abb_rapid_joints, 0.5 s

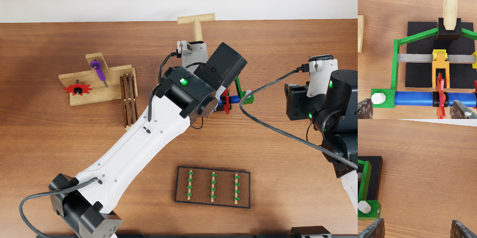R joints 2 65 61 -34 -2 -2, 348 -222 269, 80 8 -60, 10 -99 1, 46. L joints -42 103 106 -67 -29 -43, 365 26 262, 61 9 -79, 12 -99 -2, 55. Camera 25 41 881, 37 2 -93, 0 -100 -2
T_ROB_R: MoveAbsJ [2.4,64.9,61.4,-33.9,-2.4,-1.8], vmax, fine, tool0;
T_ROB_R: g_MoveTo 46.4;
T_ROB_L: MoveAbsJ [-42.1,103.1,106.5,-67.5,-28.8,-42.6], vmax, fine, tool0;
T_ROB_L: g_MoveTo 55.2;

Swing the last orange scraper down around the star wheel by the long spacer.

T_ROB_R: g_MoveTo 46.8;
T_ROB_L: MoveAbsJ [-42.7,100.4,104.6,-69.2,-26.6,-43.9], vmax, fine, tool0;
T_ROB_L: g_MoveTo 55.5;
